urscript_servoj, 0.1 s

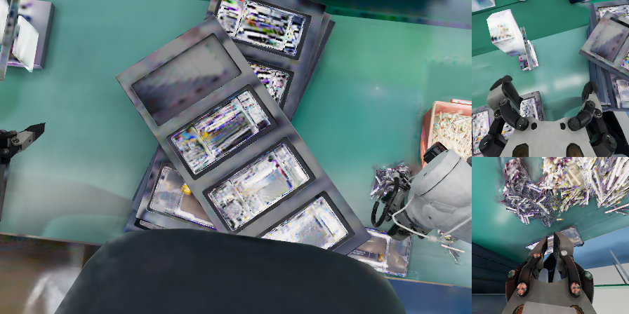R joints 21 -40 -63 -108 89 38 -1, 277 -279 39, -8 7 -99, -61 -79 0, 10. L joints 109 -80 -123 -133 53 -30 -62, 356 356 236, 78 -19 -60, -26 -97 -2, 120. Camera 180 -10 1056, 17 2 -99, 11 -99 0
servoj([0.3646, -0.7068, -1.0983, -1.8786, 1.5572, 0.6547, -0.0138]) # right
rq_move(233) # right
servoj([1.8960, -1.3878, -2.1383, -2.3151, 0.9171, -0.5178, -1.0755]) # left
rq_move(0) # left

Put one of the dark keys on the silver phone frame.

servoj([0.3999, -0.7564, -1.1434, -1.8591, 1.3834, 0.6255, 0.1037]) # right
rq_move(234) # right
